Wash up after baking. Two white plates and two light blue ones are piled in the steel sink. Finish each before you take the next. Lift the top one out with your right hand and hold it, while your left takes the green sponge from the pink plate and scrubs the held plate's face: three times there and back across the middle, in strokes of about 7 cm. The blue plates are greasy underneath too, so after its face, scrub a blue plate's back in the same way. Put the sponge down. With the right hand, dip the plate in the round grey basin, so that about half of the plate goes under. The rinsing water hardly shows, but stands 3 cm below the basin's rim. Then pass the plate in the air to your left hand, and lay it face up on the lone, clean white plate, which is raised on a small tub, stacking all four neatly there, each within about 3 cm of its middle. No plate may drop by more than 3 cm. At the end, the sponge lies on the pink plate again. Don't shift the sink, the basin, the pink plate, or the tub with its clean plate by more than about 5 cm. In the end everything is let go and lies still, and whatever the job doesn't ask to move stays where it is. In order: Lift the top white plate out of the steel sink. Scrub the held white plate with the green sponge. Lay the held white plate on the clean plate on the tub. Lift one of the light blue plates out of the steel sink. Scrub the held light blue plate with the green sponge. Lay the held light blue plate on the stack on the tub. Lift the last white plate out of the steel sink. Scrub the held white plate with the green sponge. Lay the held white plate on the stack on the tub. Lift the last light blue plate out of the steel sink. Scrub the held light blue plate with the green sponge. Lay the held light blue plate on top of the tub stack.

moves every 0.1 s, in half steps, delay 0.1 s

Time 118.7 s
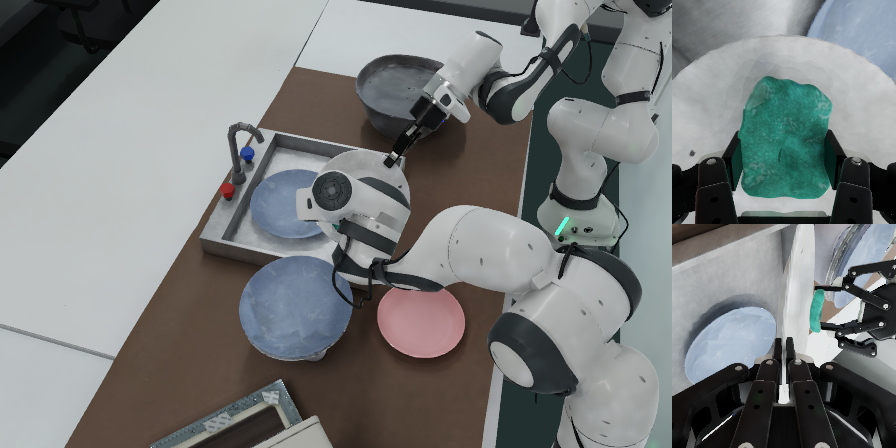C551 R529741487440567457476433429006e668671559 L506757465509582557427467559057e574667343

L503498495
L503498495
L503498495
L503498495
L505516509
L509534521498500500490
L508540527502502498490
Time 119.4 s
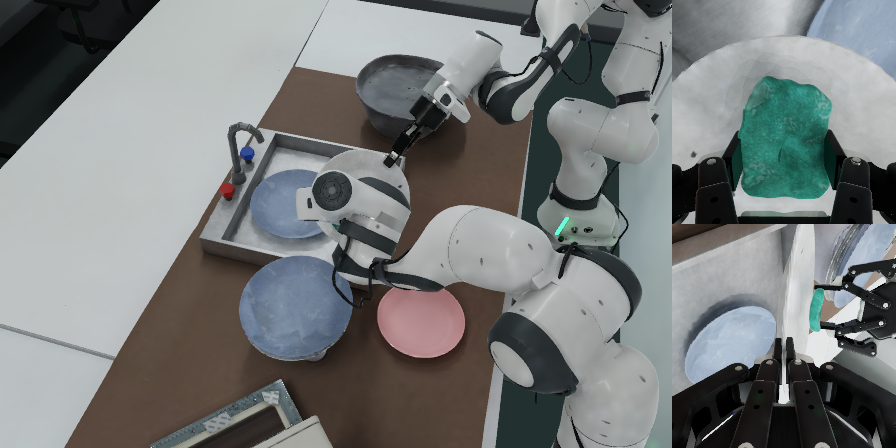C551 R529741487440567457476433429006e668671559 L506757465509582557427466560057e573667343

L504544530505502495490
L511526537505500495490
L519504546
L537480560
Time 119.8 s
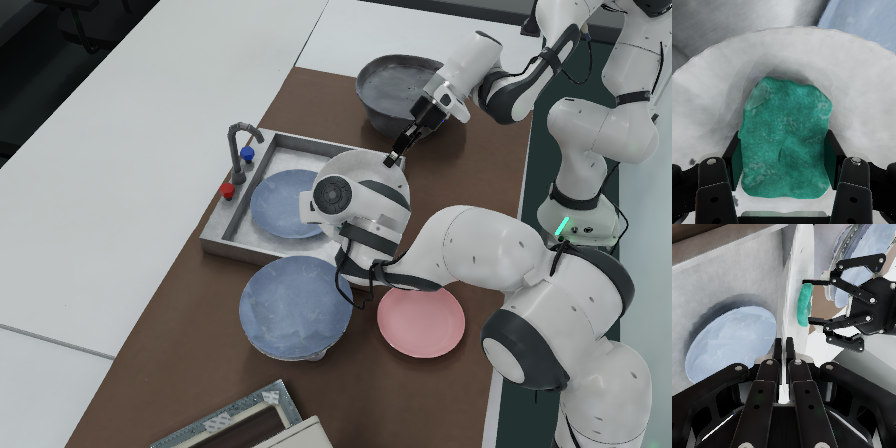C551 R529742487440567457476434429006e668671559 L509761467512581558428467561057e572669344

L550464570
L543470561
R499496496 L544466556
R501496494 L546464554
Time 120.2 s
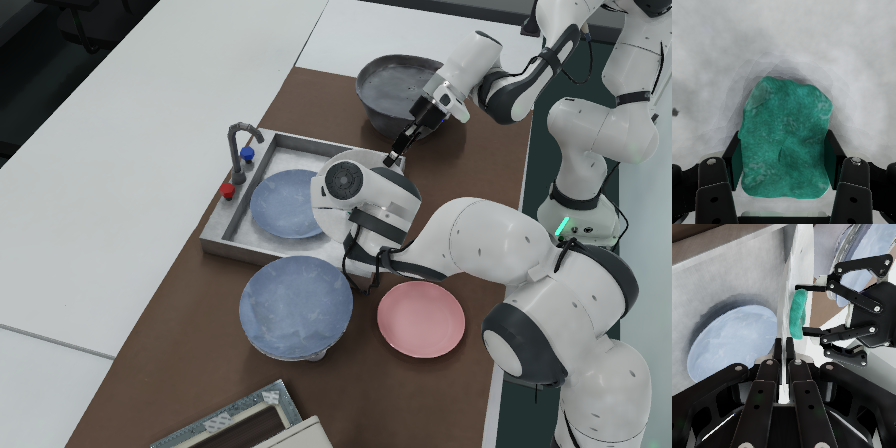C551 R529742488440568458475434429006e668671559 L515756475513579560428466561057e573669346

R501496494 L539468545
R501496494 L510496515
R501496494 L480528485
R501498494 L468538472
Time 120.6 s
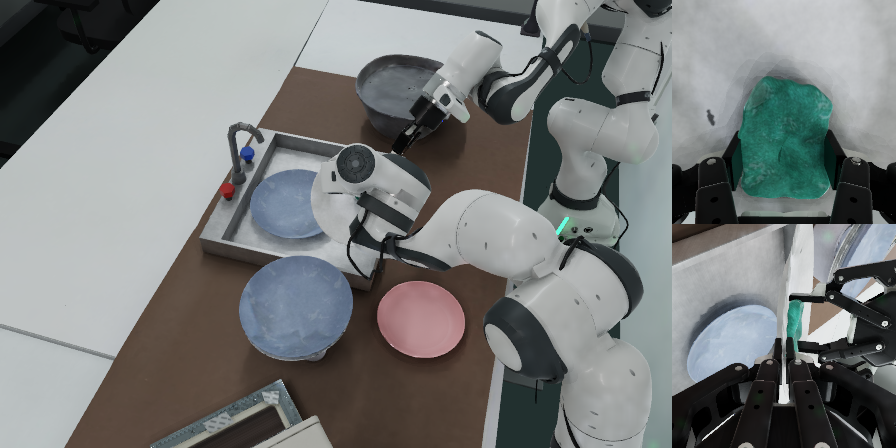C551 R529742488440568458476434429006e668671559 L520752480513579560428466560057e574669347

R499498496 L454552458
L444562449
L453558456
L451560452
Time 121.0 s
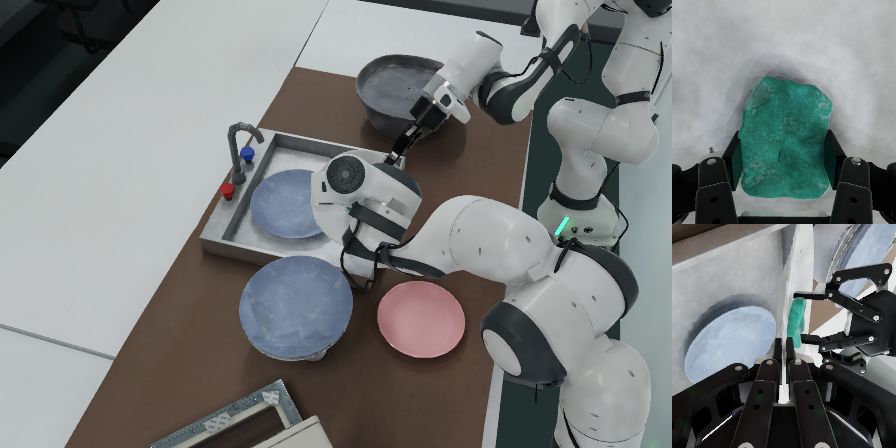C551 R529741487440567457476434429006e668671559 L513756475512580559427466560057e573669346

L449562451
L458554457
L492530489
L525504523
